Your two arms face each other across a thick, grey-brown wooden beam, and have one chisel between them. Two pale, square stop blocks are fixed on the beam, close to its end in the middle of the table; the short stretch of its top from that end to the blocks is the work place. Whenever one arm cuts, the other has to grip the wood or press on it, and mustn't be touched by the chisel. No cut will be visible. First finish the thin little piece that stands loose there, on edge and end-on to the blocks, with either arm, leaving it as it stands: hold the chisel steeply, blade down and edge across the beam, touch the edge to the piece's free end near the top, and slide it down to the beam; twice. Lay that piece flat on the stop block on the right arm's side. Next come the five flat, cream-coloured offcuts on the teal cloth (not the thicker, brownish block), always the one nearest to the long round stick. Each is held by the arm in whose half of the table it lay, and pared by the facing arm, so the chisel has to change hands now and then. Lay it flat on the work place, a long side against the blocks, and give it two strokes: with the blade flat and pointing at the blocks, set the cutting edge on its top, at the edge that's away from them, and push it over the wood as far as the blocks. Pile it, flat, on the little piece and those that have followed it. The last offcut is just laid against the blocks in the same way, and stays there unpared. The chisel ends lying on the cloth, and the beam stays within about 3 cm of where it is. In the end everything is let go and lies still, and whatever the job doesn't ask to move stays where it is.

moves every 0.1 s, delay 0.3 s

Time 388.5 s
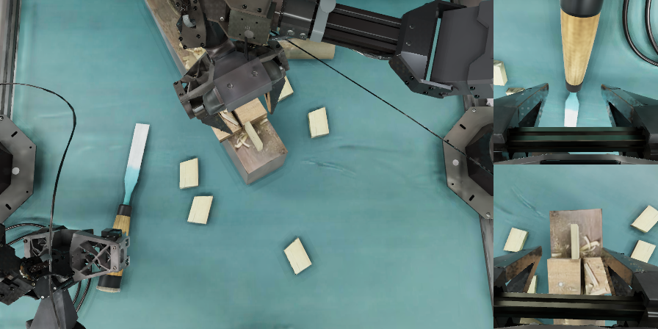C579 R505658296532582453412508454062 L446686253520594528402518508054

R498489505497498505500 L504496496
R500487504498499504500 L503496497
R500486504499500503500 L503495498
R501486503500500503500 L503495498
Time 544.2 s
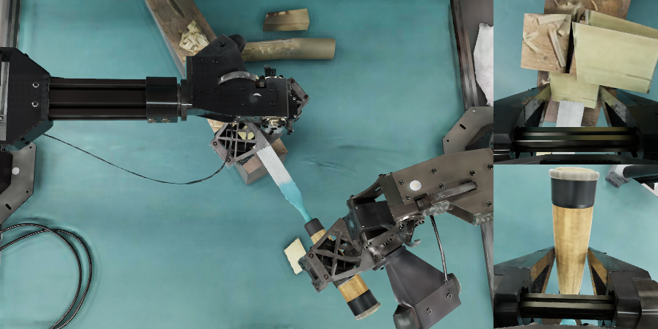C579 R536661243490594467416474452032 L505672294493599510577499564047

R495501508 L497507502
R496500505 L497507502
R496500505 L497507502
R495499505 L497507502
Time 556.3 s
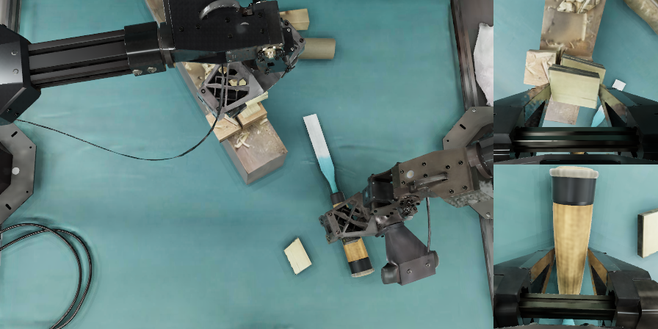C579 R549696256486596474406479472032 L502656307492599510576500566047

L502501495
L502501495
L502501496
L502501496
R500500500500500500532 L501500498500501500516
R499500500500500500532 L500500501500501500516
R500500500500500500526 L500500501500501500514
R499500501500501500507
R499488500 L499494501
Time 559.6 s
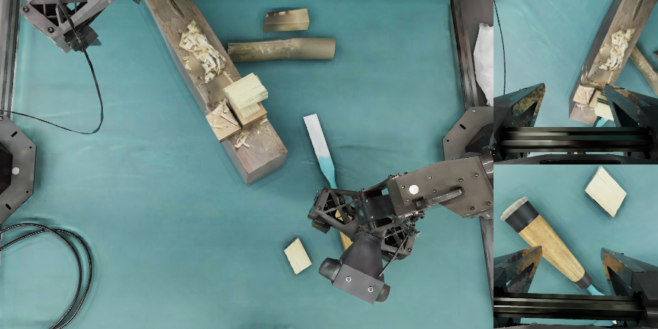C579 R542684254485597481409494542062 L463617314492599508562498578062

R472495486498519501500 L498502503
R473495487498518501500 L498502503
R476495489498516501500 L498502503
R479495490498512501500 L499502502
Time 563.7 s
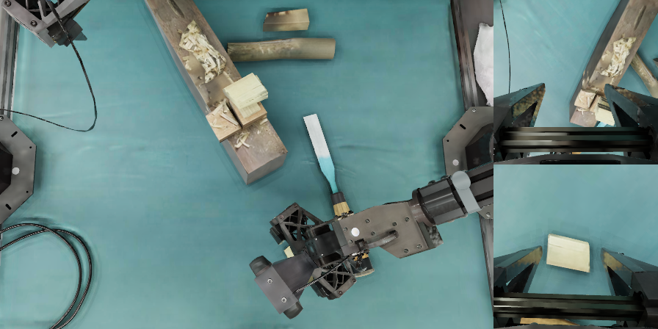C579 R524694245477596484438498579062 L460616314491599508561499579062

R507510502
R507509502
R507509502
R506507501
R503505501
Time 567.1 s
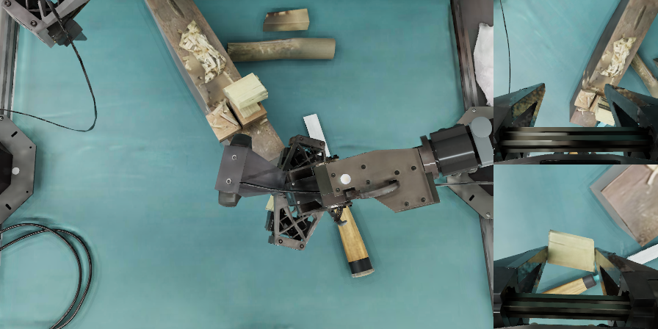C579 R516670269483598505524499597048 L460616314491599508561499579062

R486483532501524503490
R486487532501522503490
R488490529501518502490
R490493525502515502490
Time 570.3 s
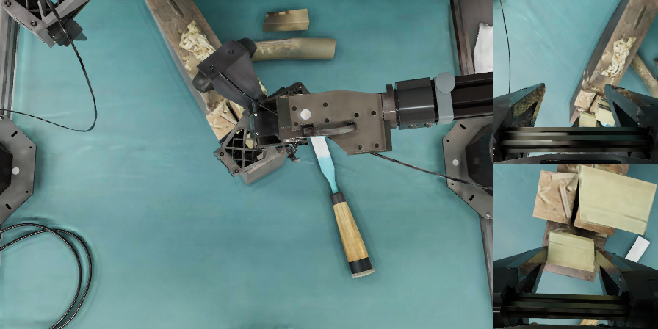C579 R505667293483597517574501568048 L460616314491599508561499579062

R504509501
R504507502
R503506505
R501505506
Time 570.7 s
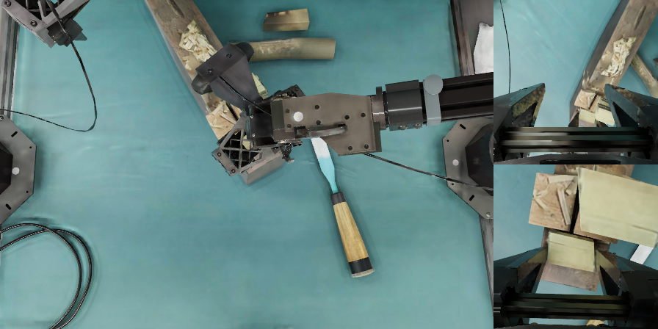C579 R505670293483597517574501567048 L460616314491599508561499579062

R501504506
R500503506
R499503508
R499503508
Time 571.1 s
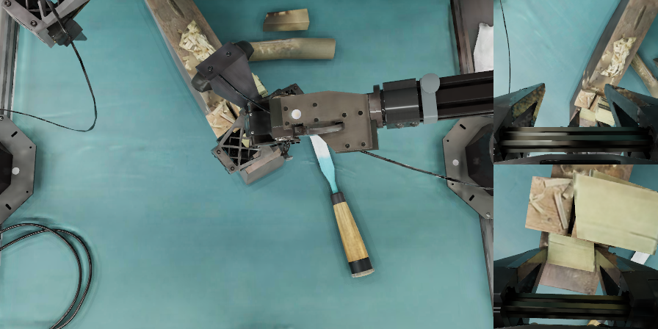C579 R505671294484597517575501566048 L460616314491599508561499579062

R500503508
R500503507
R500503507
R500503507
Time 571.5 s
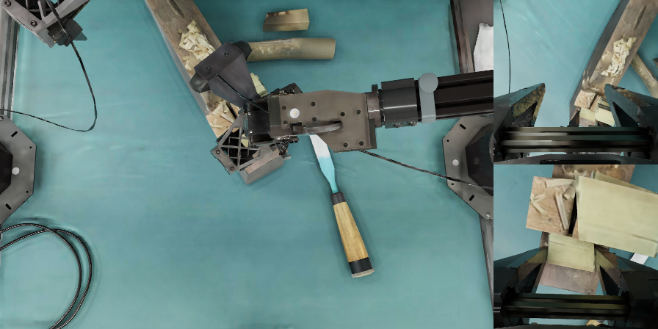C579 R505672294484597517574501567048 L460616314491599508561499579062

R500503507
R500503507
R500503507
R499501504500500500516
R499499501500500500516
R500500502500500499513
hold
R501495498
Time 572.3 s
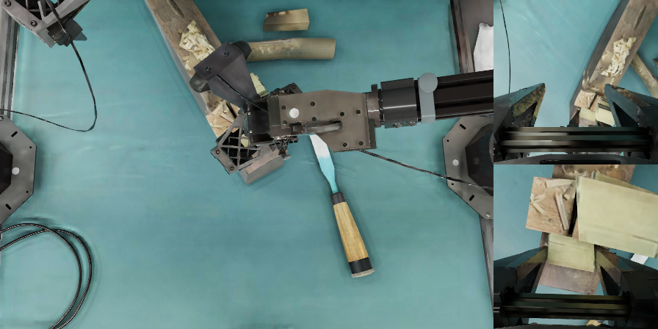C579 R504672294484597517574501567054 L460616314491599508561499579062

R501490497
R503482494
R504474493
R517466491
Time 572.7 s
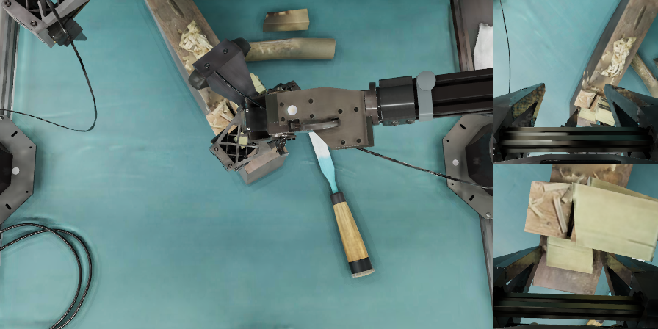C579 R504671295485597517575500566061 L460616314491599508561499579062

R529460491501498501500
R539470492
R545483494
R546490497
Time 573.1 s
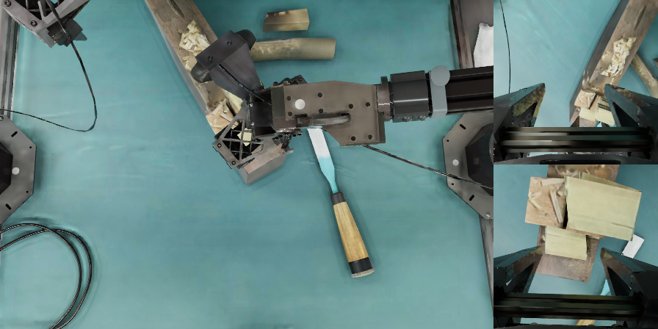C579 R507664294486598517576499566061 L460616314491599508561499579062

R534494497
R534496497
R537497496
R538497496
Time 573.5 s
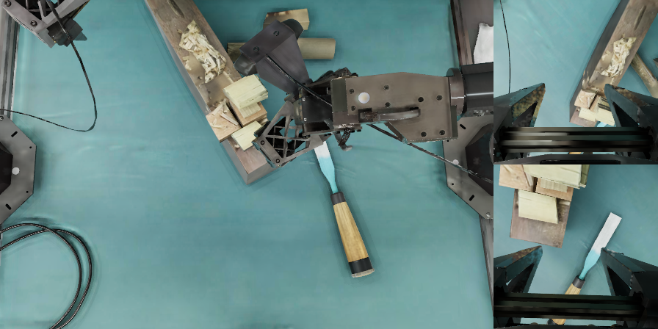C579 R521657294486597518575499566061 L460616314491599508561499579062

R533497496
R522500496
R519502496499499499500
R519504496
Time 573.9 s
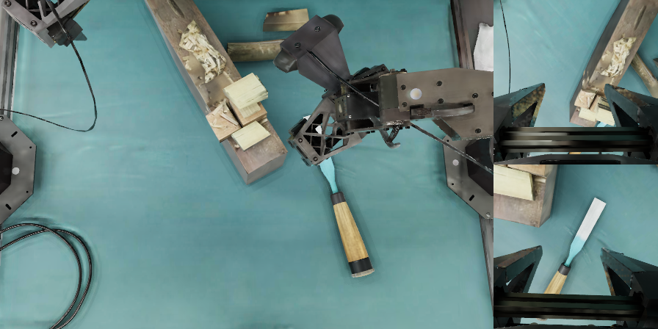C579 R532655294485597518575500566061 L460616314491599508561499579062

R518503497
R516503497
R514503497
R514503497
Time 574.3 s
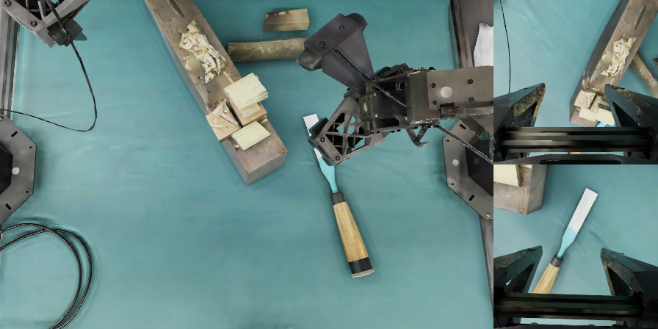C579 R538654294484597517575500566061 L460616314491599508561499579062

R513504497
R513504497
R512504497500499499500
R509504497
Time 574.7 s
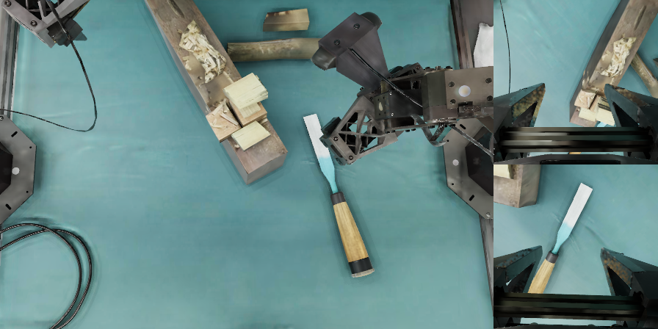C579 R541654294484597517575501566061 L460616314491599508561499579062

R506504497
R504505497
R504505497
R504505497
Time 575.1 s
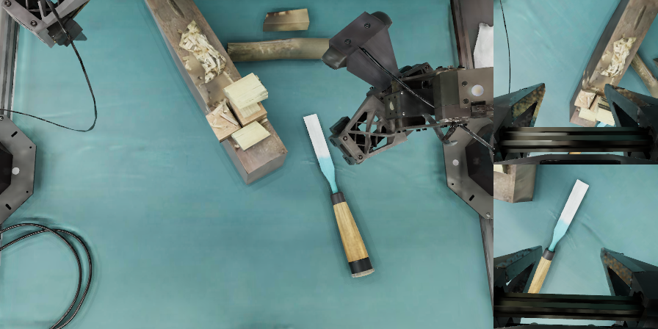C579 R543654294484597517575501566061 L460616314491599508561499579062

R504505497
R503503497
R502502498
hold
hold
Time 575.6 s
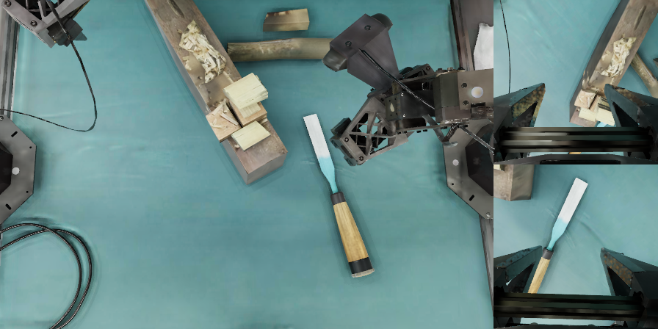C579 R544655294484597517575500566061 L460616314491599508561499579062

hold
hold
hold
hold
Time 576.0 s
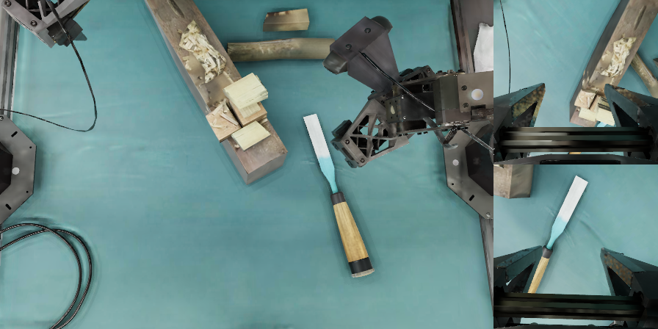C579 R544655294485597517574500567061 L460616314491599508561499579062

hold
hold
hold
hold
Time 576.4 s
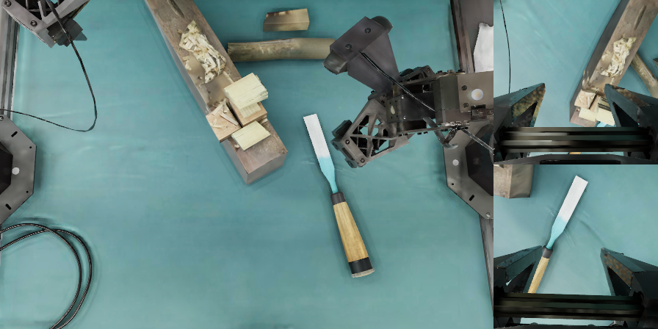C579 R544655294485597517574500567061 L460616314491599508561499579062

hold
hold
hold
hold
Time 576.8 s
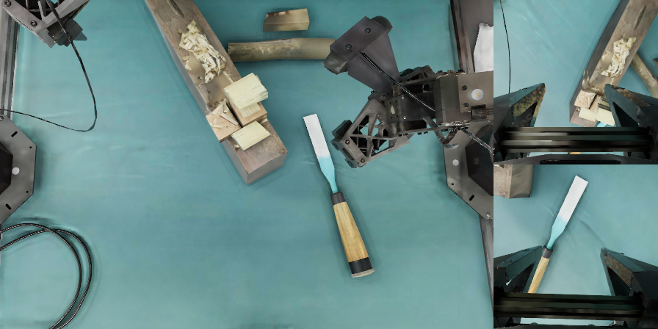C579 R544655294485597517574500567061 L460616314491599508561499579062

done
